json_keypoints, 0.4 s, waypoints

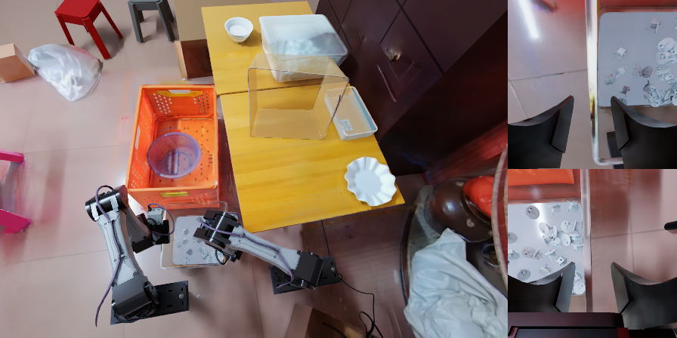R 226 -13 -362, 65 -4 -76, -12 -99 -4, 53. L 261 286 -359, 41 -13 -90, -12 -99 9, 54. Camera 2 -6 844, 41 -14 -90, -16 -98 8
{"right": {"points": [148.3, -7.6, -270.3, 230.2, 23.6, -360.1, 221.6, -49.3, -363.2]}, "left": {"points": [211.6, 301.2, -250.4, 256.2, 249.2, -355.7, 264.9, 322.9, -362.1]}}

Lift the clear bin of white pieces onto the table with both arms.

{"right": {"points": [170.2, -6.3, -293.8, 249.3, 22.8, -384.1, 244.3, -35.2, -388.3]}, "left": {"points": [218.1, 289.9, -281.2, 260.9, 247.2, -388.9, 265.8, 305.1, -394.0]}}
